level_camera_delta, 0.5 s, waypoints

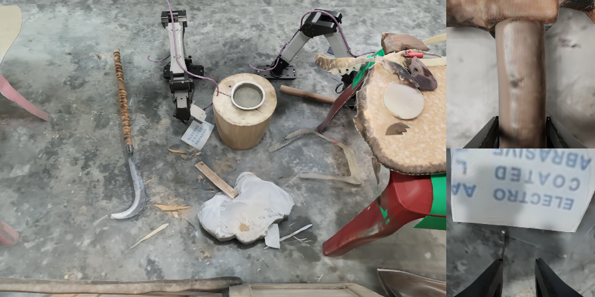R -150 1229 759, 0 100 -6, -34 -6 -94, 24. L 635 1275 871, 39 91 -12, -34 2 -94, 35. Camera 1297, 1 89 45, 100 -1 0

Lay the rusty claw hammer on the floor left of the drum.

R499500518509500500499 L504520502499499498528
